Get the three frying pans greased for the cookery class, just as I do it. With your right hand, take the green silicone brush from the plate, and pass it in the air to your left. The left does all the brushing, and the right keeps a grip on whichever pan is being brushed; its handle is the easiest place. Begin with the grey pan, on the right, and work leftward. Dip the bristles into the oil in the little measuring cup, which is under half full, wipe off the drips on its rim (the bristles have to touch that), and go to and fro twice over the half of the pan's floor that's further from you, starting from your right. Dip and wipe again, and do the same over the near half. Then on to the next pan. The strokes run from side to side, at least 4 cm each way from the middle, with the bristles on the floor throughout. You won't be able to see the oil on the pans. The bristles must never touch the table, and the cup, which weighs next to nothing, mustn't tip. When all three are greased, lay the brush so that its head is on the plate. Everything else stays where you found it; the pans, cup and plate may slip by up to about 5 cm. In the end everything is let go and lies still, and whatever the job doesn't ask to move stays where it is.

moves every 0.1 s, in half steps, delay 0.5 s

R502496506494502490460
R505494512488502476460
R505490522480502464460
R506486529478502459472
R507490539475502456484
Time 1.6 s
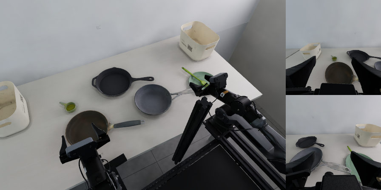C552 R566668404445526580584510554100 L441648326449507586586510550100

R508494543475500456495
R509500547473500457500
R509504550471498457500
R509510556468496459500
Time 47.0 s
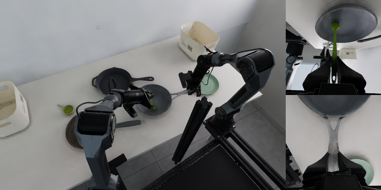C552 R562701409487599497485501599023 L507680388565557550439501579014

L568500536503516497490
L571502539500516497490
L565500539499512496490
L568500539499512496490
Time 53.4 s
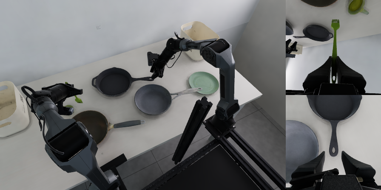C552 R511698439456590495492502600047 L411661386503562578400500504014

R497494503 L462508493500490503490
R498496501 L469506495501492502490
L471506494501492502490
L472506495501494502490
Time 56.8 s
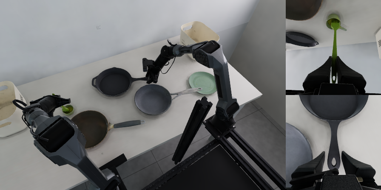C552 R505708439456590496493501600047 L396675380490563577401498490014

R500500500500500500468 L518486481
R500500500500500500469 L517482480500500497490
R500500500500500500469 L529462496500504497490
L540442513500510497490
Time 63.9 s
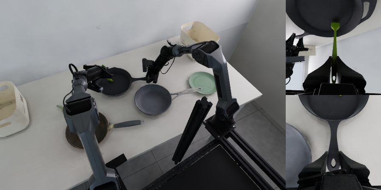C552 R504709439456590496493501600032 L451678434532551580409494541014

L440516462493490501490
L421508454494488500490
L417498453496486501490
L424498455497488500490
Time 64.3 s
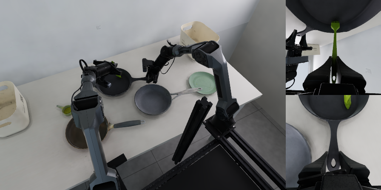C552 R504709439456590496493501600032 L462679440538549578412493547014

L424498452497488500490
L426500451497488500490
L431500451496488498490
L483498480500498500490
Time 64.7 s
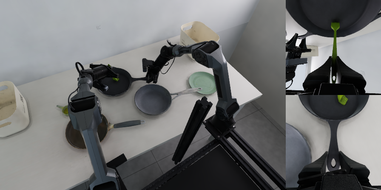C552 R504709439456590496493501600032 L450681433532553579408496540014

L535498510501510502490
L567498529503516500490
L584500539503520500490
L583508542501518502490
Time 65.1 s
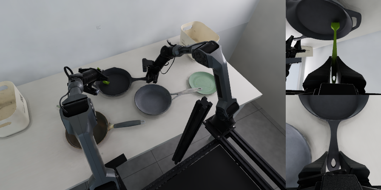C552 R504709439456590496493501600032 L438681427525554580405497532014

L577514537501516502490
L577514537501516502490
L575514538501516502490
L571514536501514502490
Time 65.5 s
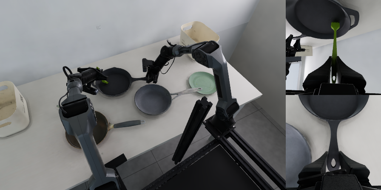C552 R504709439456590496493501600032 L444678431528552581407495536014

L543508519498508501490
L513500502
L476462478496498501490
L452424460493494501490
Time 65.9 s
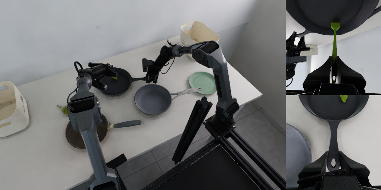C552 R504709439456590496493501600032 L457678438535550579410494544014

L436420447494490500490
L434434438494490500490
L438460437492492499490
L441480435490492498490
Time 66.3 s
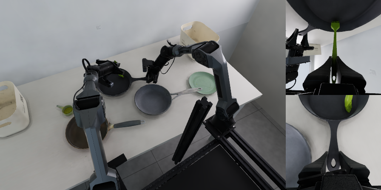C552 R504709439456590496493501600032 L462678440538550578412494547014

L440484433489490496490
L441484435490490498490
L438486434490488498490
L438490432492488499490
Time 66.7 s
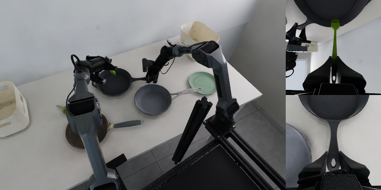C552 R504709439456590496493501600032 L451664433532551580409494540014

L440494430492488499490
L438498432492488499490
L438502432492486499490
L438504432492486499490
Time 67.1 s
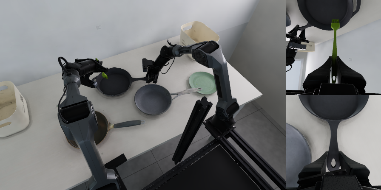C552 R504709439456590496493501600032 L441661424526554580406497533014

L438506432492484499490
L437506430489484499490
L438506432489484499490
L438510432490484498490
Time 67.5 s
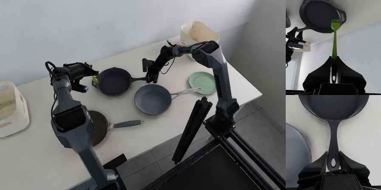C552 R504709439456590496493501600032 L429659414519556581403498525014

L440512430492484499490
L441514432493484498490
L445520434493484498490
L453522440494486500490
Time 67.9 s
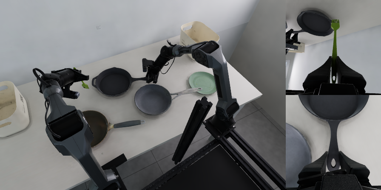C552 R504709439456590496493501600032 L418659405510559580401498514014

L463524450496490498490
L470520460497492500490
L477514467497494500490
L486510475
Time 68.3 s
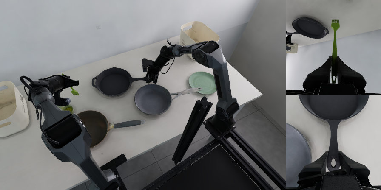C552 R504709439456590496493501600032 L407660395502561579400499502014

L487508479500496500490
L489510481
L490512482
L487510482498496501490
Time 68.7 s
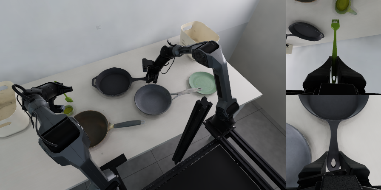C552 R504709439456590496493501600032 L402663388498563578400501497014

L488512484
L488512484498496501490
L491510484
L494508487
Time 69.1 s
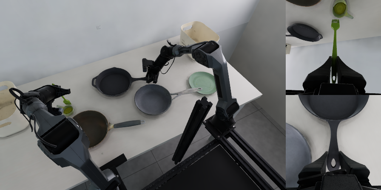C552 R504709439456590496493501600032 L399664386496563578400501495014

L498506491
L499502493
L499502493
L500504494
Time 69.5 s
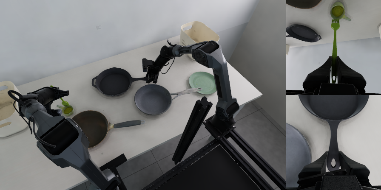C552 R504709439456590496493501600032 L398665384495563577400501493014

L500502494
hold
hold
hold
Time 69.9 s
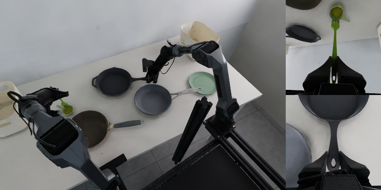C552 R504709439456590496493501600032 L398666384495563577400500493014

hold
hold
L497522500
L496544498
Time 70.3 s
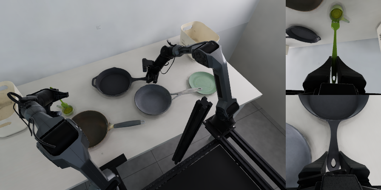C552 R504709439456590496493501600032 L398666383494563577400500493014

L496558498
L497566500
L498556501
L498544501
L498528501
L500520503
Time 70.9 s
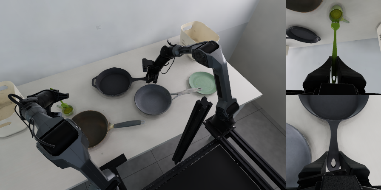C552 R504709439456590496493501600032 L398669383494562578400499493014

L502502490499498498490
L503490479
L504486470499496496490
L504482468500496497490
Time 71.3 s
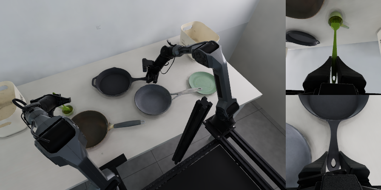C552 R504709439456590496493501600032 L397675382493562578400499492014

L508488472
L511492480497500497490
L513494484
L513496484499500496490
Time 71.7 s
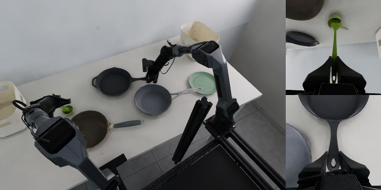C552 R504709439456590496493501600032 L396674380491562578401498490014

L511494482
L511490482
L534454505499508496490
L558422527499516496490
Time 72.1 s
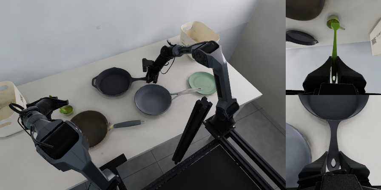C552 R504709439456590496493501600032 L396672376489562578401498487014

L572430546500522497490
L579456558500526497490
L578484560497526497490
L578496560497526497490
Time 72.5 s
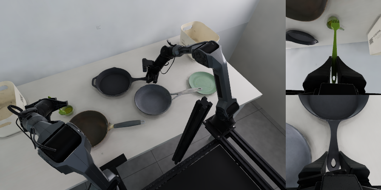C552 R504709439456590496493501600032 L398667374489562577401498487014

L578502560497526497490
L578508560499526496490
L578510560499526496490
L578510560499526496490
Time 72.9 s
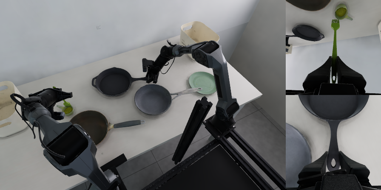C552 R504709439456590496493501600032 L407659382497561579400498497014

L578508560499526496490
L579508558502526496490
L579508558502524496490
L579510558502524496490
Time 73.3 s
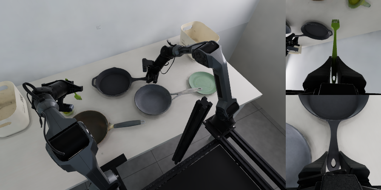C552 R504709439456590496493501600032 L419658391507561579401497510014

L579514558502524496490
L578518560503522497490
L577522558502522499490
L575526557502520499490
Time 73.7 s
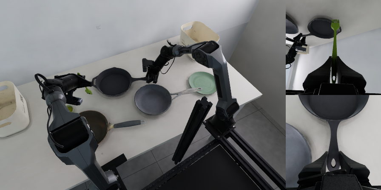C552 R504709439456590496493501600032 L431658400517559579403498523014

L574530558504518499490
L570530556504516499490
L567530556504516499490
L561528553503514500490
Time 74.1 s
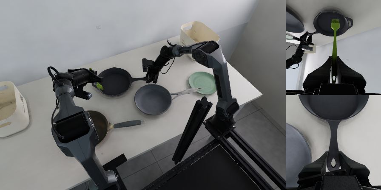C552 R504709439456590496493501600032 L443660409528558577406499535014

L553526546503512500490
L545522537503510500490
L533518529503508500490
L529514525503506500490
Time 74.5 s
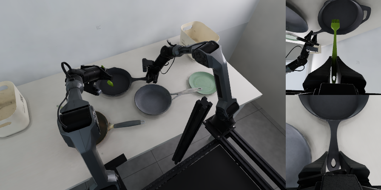C552 R504709439456590496493501600032 L456665418536556574410499545014

L527512522
L524512519500504500490
L523512517
L520512517500504500490
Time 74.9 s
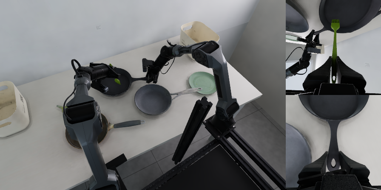C552 R504709439456590496493501600032 L462668423540555573413498549014

L520514517
L520514514500504500490
L516512513
L513508509
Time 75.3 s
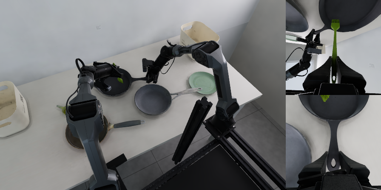C552 R504709439456590496493501600032 L465669425541554573414497550014

L509506508
L508506506
L505506506
L505506506
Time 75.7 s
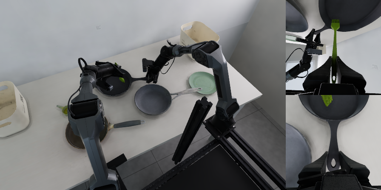C552 R504709439456590496493501600032 L467670427542554573414497551014

L507506505
L504504502
hold
hold
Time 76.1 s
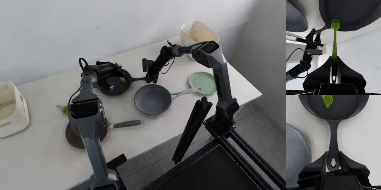C552 R504709439456590496493501600032 L467670427542554573414497552014

hold
L498526501
L500550503
L500560500
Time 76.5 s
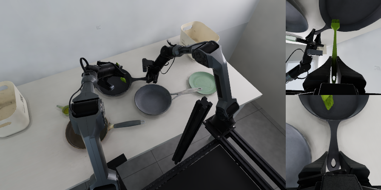C552 R504709439456590496493501600032 L468671428543554572415497552014

L500558497
L476536481497496500490
L450518467497492500490
L442512460494490500490
L428498456497488500490
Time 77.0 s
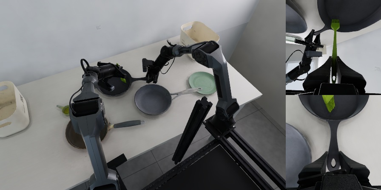C552 R504709439456590496493501600032 L468676428542554573415497552014

L424492452497486500490
L437494454497488500490
L437494451497488500490
L436496450497488500490
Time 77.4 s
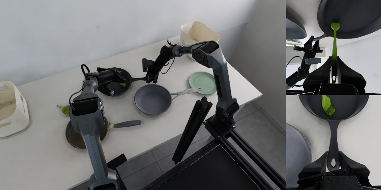C552 R504709439456590496493501600032 L463681425539555573413498548014

L442494455497488500490
L490494485500500500490
L537494513502510499490
L566494528504516499490
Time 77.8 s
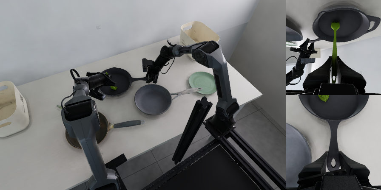C552 R504709439456590496493501600032 L451681419533557575409499541014

L580496537504520499490
L582502540503520497490
L575502538503518497490
L577502537503516497490
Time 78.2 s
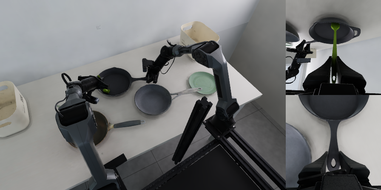C552 R504709439456590496493501600032 L447680417530557577407498538014

L580502537502516499490
L577502537502516499490
L524504506499506498490
L470506478496494498490
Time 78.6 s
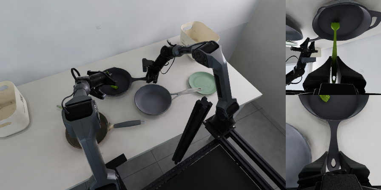C552 R504709439456590496493501600032 L459680424537555575412496547014

L439506460494490500490
L423500453494486500490
L420494450496486501490
L428494451497486500490
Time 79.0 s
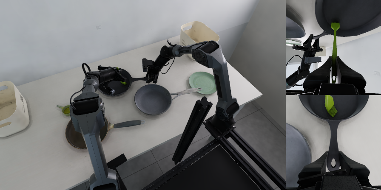C552 R504709439456590496493501600032 L469680429543553573415497552014

L431496448497486500490
L430496447497486500490
L433494450497486500490
L483494480500498500490
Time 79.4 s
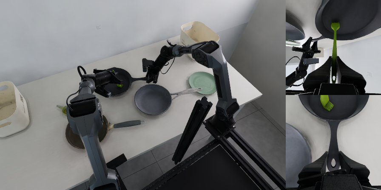C552 R504709439456590496493501600032 L458681423537556574411498545014

L533494511502510499490
L563494527503516500490
L580496537504520499490
L582502540503520497490
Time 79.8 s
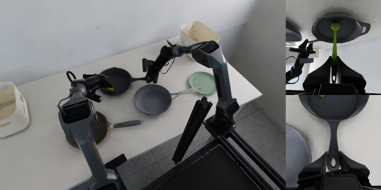C552 R504709439456590496493501600032 L446681416530557576407499537014

L575504538500518497490
L577502537500516497490
L578502536502516499490
L578504533503516500490
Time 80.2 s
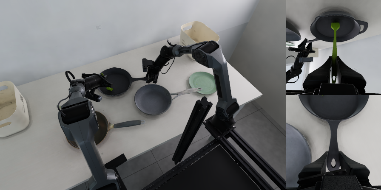C552 R504709439456590496493501600032 L451679419533556576409497541014

L547498518500510500490
L513492502
L481468487497496500490
L465446478497494500490
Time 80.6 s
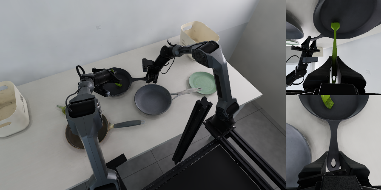C552 R504709439456590496493501600032 L465679428541554574414496550014

L457424471497492500490
L467434473
L460446466497494500490
L448456458496492498490
